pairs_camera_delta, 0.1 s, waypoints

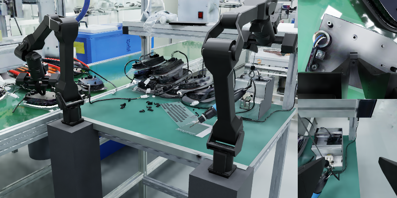R 414 -162 1091, 46 38 80, 81 19 -56, 85. L -479 -30 1434, 2 78 62, 100 2 -5, 10. Camera 489, 0 -95 -32

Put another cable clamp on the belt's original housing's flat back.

R: position x=+0 y=+0 z=+0 rotation rx=+0.0 ry=+0.0 rz=-0.1 | L: position x=+0 y=+2 z=+0 rotation rx=-0.1 ry=+0.0 rz=+0.0 grip=-3
